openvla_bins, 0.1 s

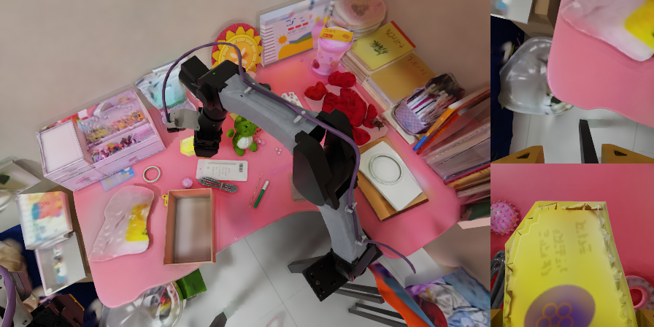R -119 -58 673, -38 45 81, -9 -89 45, 58. L -302 245 399, -28 9 96, 75 -60 27, 24. Camera 702, 0 -40 -92

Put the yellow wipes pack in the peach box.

129 138 124 128 131 127 142 128 128 128 128 128 128 64
